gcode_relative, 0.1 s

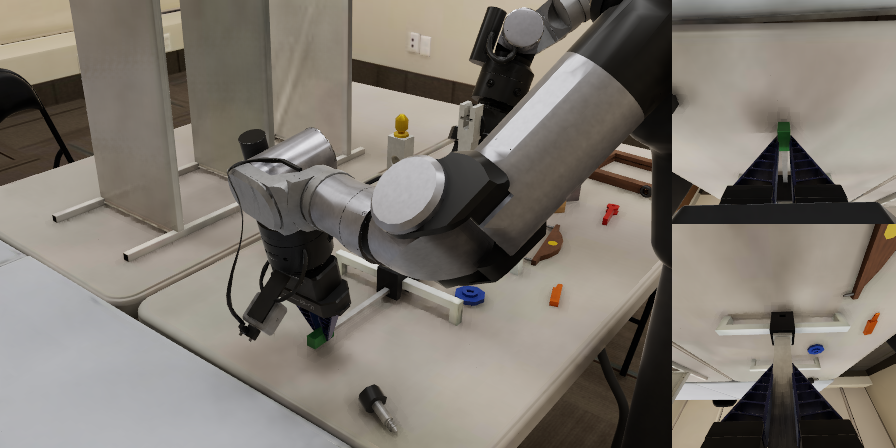R 383 -106 111, 1 45 -89, -100 0 -1, 24. L 381 261 22, 1 -21 -98, 100 1 0, 16. Camera -206 912 640, 58 -68 -45, -76 -65 0

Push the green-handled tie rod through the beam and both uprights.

T1 G91 G1 X0.0 Y0.0 Z0.0 A0.0 B0.0 C0.0 S0.0
T2 G91 G1 X0.0 Y-4.3 Z0.2 A0.0 B0.0 C0.0 S0.0
